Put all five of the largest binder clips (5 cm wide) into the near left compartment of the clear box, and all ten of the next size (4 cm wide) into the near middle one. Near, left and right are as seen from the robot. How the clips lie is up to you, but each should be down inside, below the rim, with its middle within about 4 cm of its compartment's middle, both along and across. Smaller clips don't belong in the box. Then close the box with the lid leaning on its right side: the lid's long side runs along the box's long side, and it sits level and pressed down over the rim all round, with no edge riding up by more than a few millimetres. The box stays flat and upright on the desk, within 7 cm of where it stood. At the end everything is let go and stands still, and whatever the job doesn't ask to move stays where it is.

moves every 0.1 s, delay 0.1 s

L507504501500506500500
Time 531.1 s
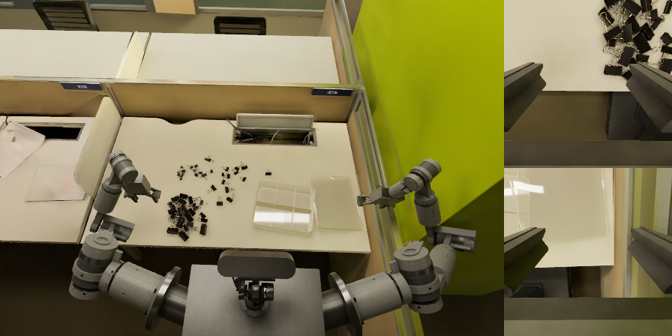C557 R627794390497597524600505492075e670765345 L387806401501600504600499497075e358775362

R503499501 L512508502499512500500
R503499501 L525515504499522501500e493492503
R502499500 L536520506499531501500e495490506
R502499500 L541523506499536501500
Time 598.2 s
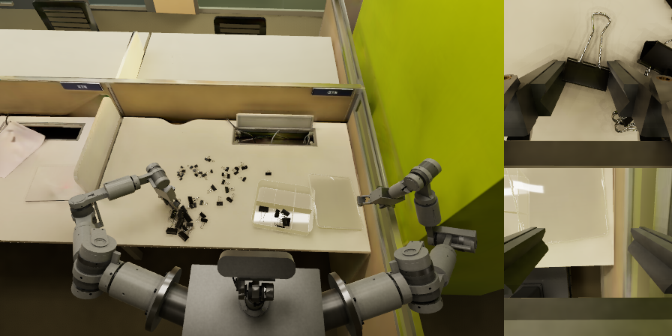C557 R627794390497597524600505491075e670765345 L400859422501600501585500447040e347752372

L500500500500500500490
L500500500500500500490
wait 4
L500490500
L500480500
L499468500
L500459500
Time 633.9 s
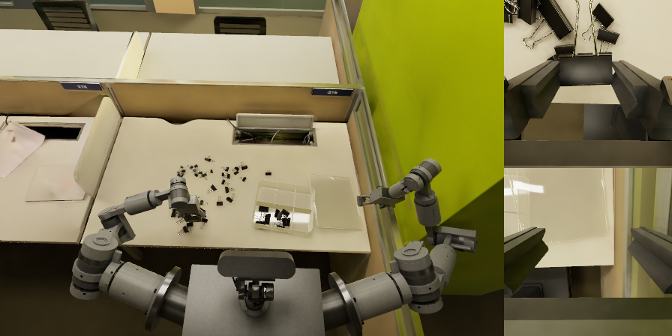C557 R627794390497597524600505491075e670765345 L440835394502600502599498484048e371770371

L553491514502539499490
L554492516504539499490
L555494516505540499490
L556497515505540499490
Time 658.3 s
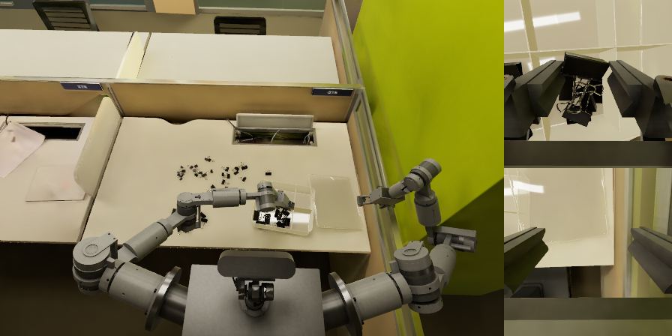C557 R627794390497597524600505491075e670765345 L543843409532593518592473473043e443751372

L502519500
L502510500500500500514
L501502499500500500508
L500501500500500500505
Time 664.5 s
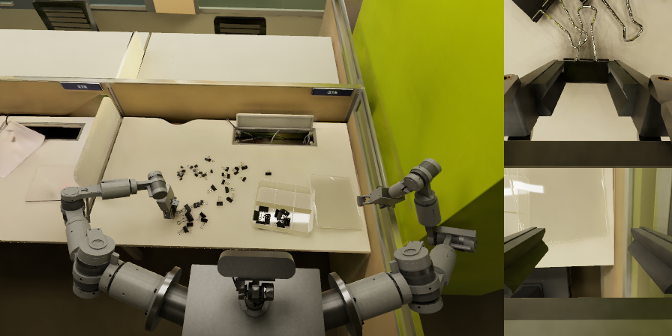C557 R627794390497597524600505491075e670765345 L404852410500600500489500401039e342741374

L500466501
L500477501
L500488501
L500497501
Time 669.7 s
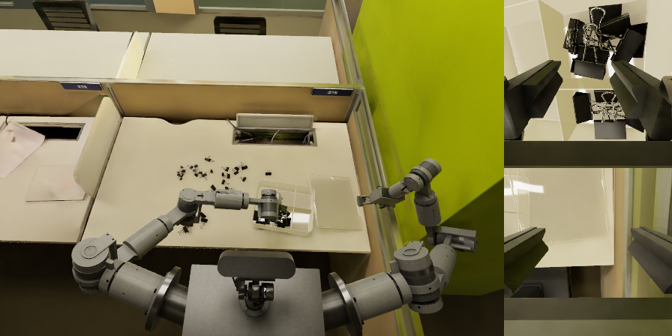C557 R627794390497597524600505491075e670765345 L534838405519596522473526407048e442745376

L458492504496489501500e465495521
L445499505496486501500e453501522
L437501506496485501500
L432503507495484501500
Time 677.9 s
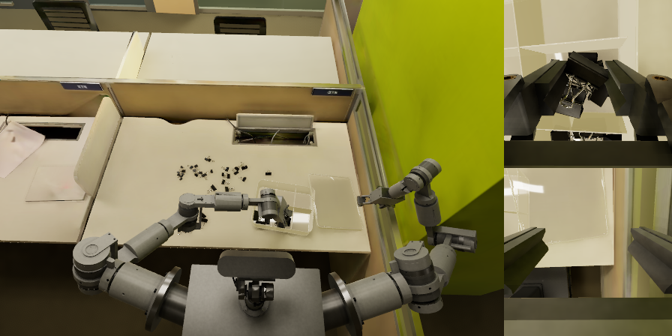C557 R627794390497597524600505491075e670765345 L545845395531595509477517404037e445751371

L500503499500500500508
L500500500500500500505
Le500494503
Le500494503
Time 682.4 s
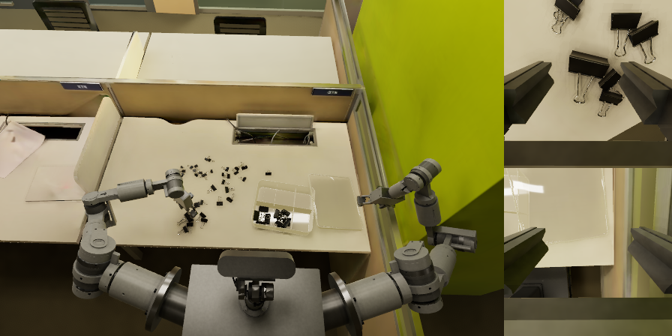C557 R627794390497597524600505491075e670765345 L425849406500600500574499432063e356756376

L500502500
hold
hold
L501507501501499500500
L502513502501497500500
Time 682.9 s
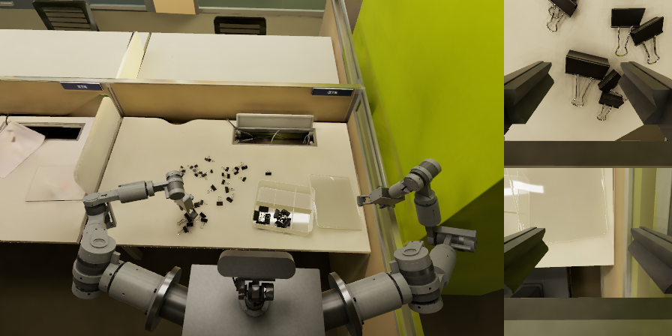C557 R627794390497597524600505491075e670765345 L425850407501600500574500433063e357757375

L501516501
L501518500
L501516499
L500513499
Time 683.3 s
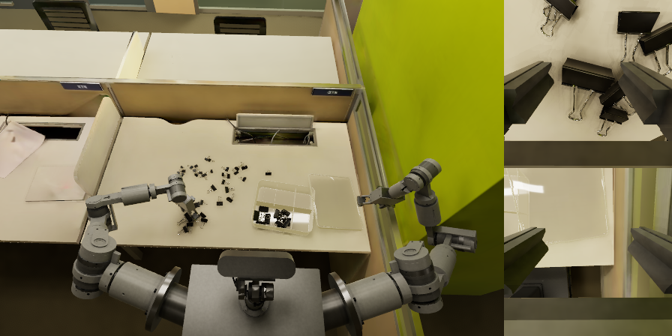C557 R627794390497597524600505491075e670765345 L425857407500600500576500434063e358759374

L500507500500500500474
L500502500500500500474
L500500500500501500481
L499500500500500500487
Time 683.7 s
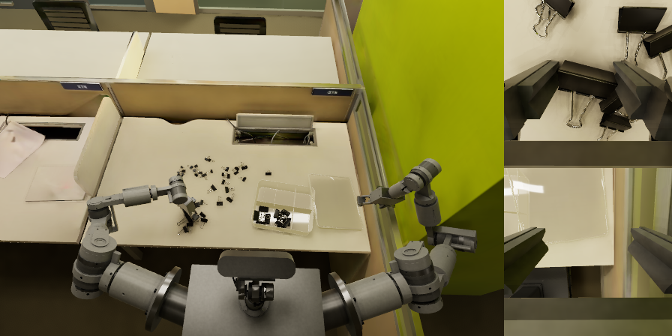C557 R627794390497597524600505491075e670765345 L426859407501600500575500434051e359760374

L500501500500500500487
L500500500500500500487
hold
L500490500
L500480500
L499468499
L500458500
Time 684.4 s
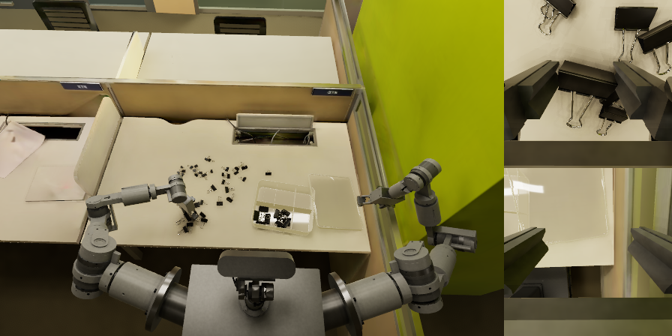C557 R627794390497597524600505491075e670765345 L425852406500600500575500434051e358758375

L500466501
L500476501
L500488501
L500497501
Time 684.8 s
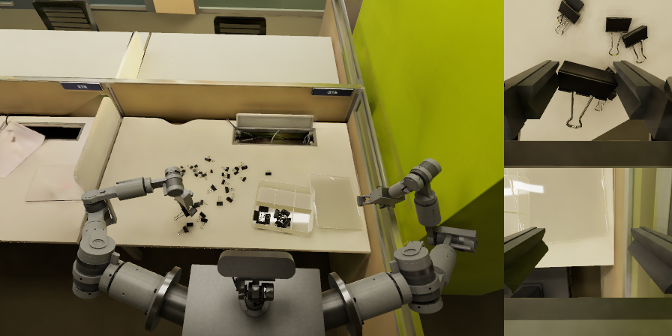C557 R627794390497597524600505491075e670765345 L425841407500600501575500434051e357754377

hold
hold
L510498499501499500490
L521497497501497499490
L541494494501493499490
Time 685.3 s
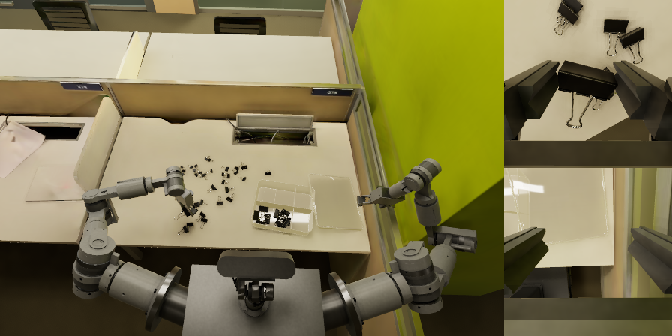C557 R627794390497597524600505491075e670765345 L429840406501600501577500436051e361754379

L555492493502491499490
L563491492502491499490
L566491491502490499490
L566493491502490499490e560512505
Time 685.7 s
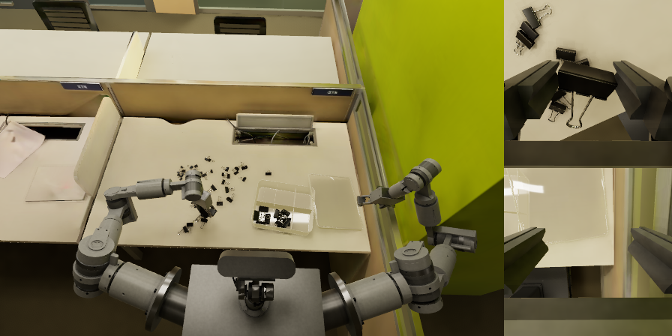C557 R627794390497597524600505491075e670765345 L455836401502600504587500450051e381758382

L566495491503491498490e561512500
L568497489503491497490
L567498490503491498490
L566499491504491498490
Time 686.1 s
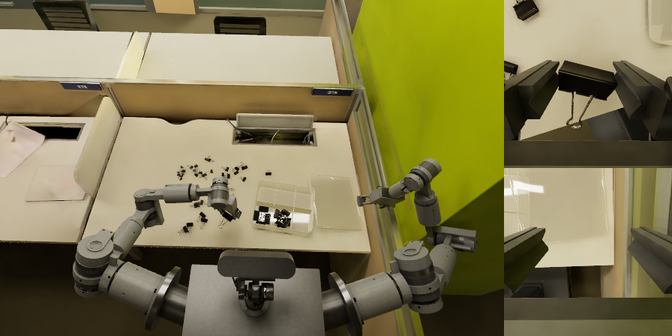C557 R627794390497597524600505491075e670765345 L482835396503600508594500465051e406761381

L567500490504491497490
L561500490503492497490
L553500492503493498490
L538500494502495499490
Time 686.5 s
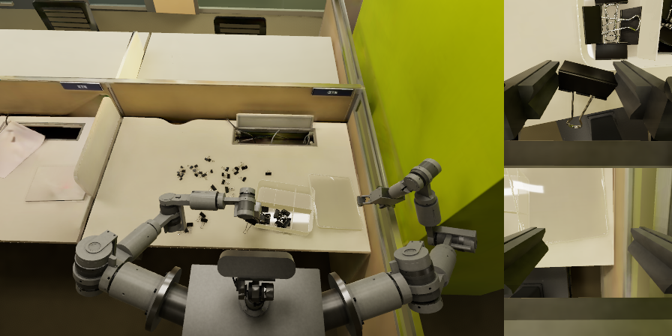C557 R627794390497597524600505491075e670765345 L507836392505599514598498478051e427759376

L524500496501497499490
L511499498
L502500500
hold
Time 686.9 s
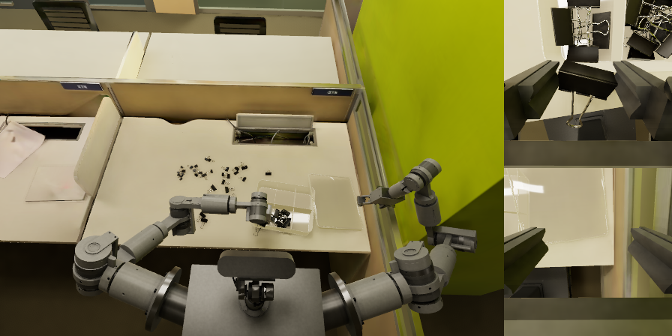C557 R627794390497597524600505491075e670765345 L514836390506599515598497480051e435758373

hold
L501497509503497500507
L502494519506494499500
L505490532510491497500
L506488542513489496500
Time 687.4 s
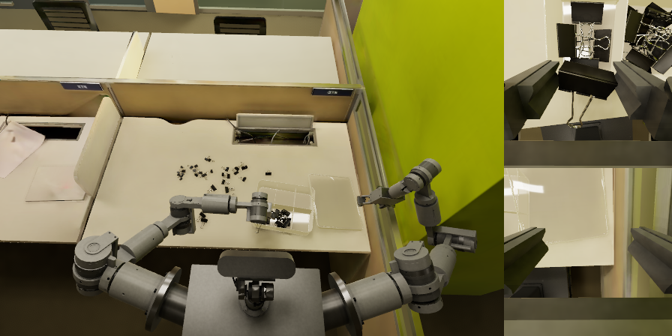C557 R627794390497597524600505491075e670765345 L515833398507597524599496489051e435756374

L505489539512490497500e503489506
L505491533510491497500e504488505
L504502521506495498500
L501514510503498499500
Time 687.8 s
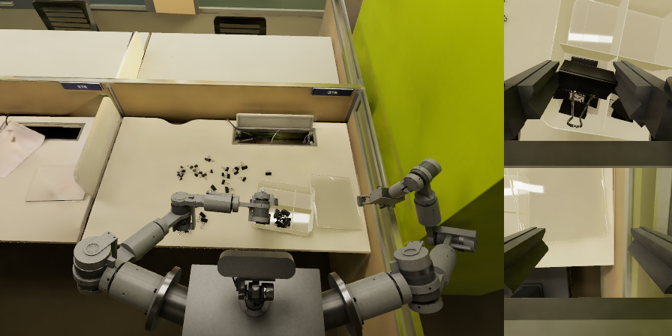C557 R627794390497597524600505491075e670765345 L518830413507592539600491501051e437754374

L500523504
L500529500e501506496
L500530499e502505496
L500530499
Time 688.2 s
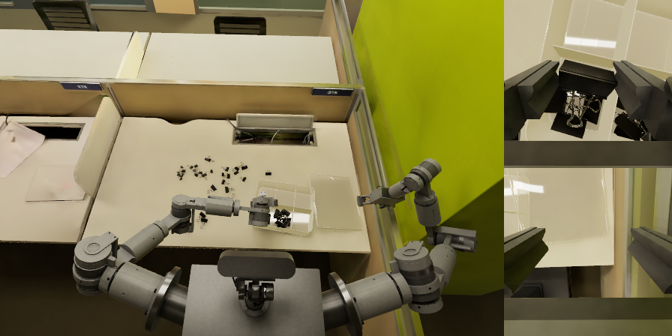C557 R627794390497597524600505491075e670765345 L518842413508591540600491502051e437757372

L501524500
L501517500
L501509499499500500514
L501503499499500500508
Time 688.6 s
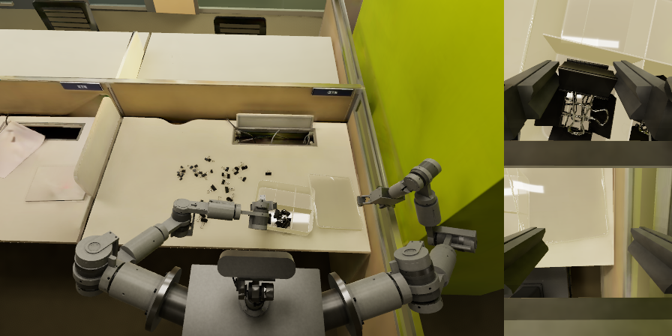C557 R627794390497597524600505491075e670765345 L518849414507591540600491502053e437759370

L501500500500501500505e501494504
Le501494504
hold
hold
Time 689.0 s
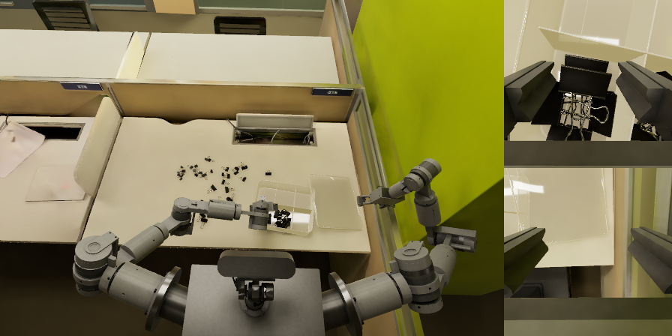C557 R627794390497597524600505491075e670765345 L518850414508592540600491501059e438758371

hold
L500490500
L499480500
L499471498
L499465496
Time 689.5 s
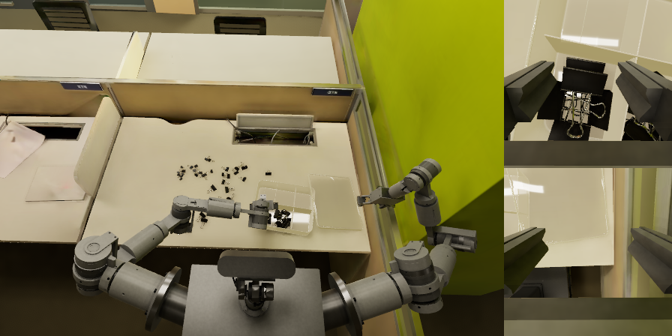C557 R627794390497597524600505491075e670765345 L518843413508591540600491501059e437756373

L497475482495504502500
L495488468490509504500
L494495460488511504500e495489509
L494499456486512504500e496491507
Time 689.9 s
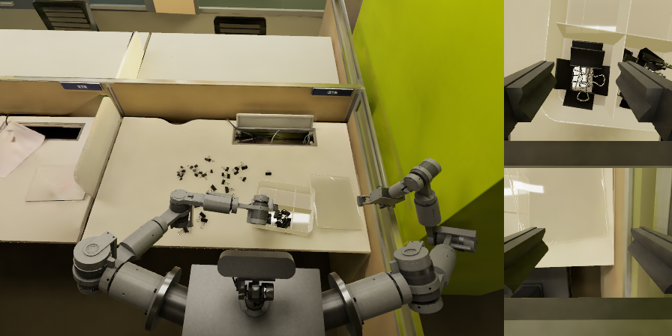C557 R627794390497597524600505491075e670765345 L516835401507596527599495491059e435752376

L495500467489509503500
L497500479494505502500
L499500490497503501500
L500500498
